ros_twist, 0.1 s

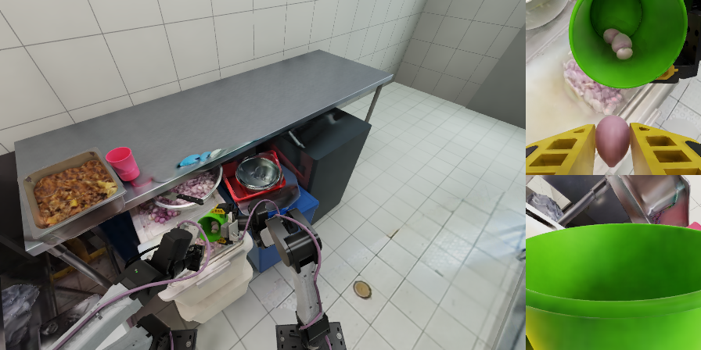R 346 83 141, 5 100 -5, 57 1 82, 90. L 233 127 182, 70 -16 -69, -24 -97 -2, 22. Camera -127 -69 877, 70 -4 -71, -5 -100 1

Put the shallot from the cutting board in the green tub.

right_twist: {linear: {x: 0.000, y: 0.000, z: 0.000}, angular: {x: 0.00, y: 0.00, z: 0.00}}
right_gripper: {position: 0.049}
left_twist: {linear: {x: 0.071, y: -0.034, z: -0.068}, angular: {x: 0.03, y: 0.08, z: 0.04}}
left_gripper: {position: 0.017}
